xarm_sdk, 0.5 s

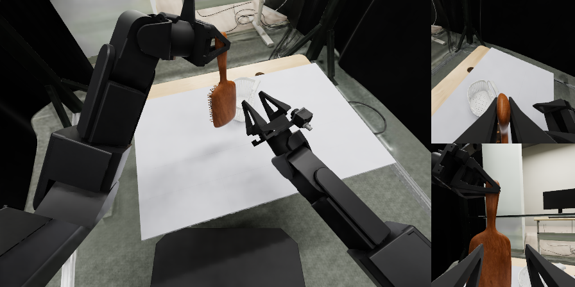R 519 -57 232, 78 53 34, 58 -81 -7, 50. L 594 14 323, 48 -77 -43, -77 -60 22, 13. Base. Camera 217 25 572, 49 2 -87, 0 -100 -2
right.set_servo_cartesian([518.5, -57.2, 232.1, -10.7, -69.6, -134.4])
right.set_gripper_position(421)
left.set_servo_cartesian([594.0, 14.2, 323.0, 153.1, -61.4, -28.0])
left.set_gripper_position(110)
base.move(0.0, 0.0, 0.0)

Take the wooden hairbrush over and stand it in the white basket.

right.set_servo_cartesian([511.9, -118.7, 229.4, -9.3, -74.6, -132.1])
right.set_gripper_position(423)
left.set_servo_cartesian([621.1, 7.7, 355.3, 157.7, -63.8, -24.3])
left.set_gripper_position(0)
base.move(0.0, 0.2, 0.0)
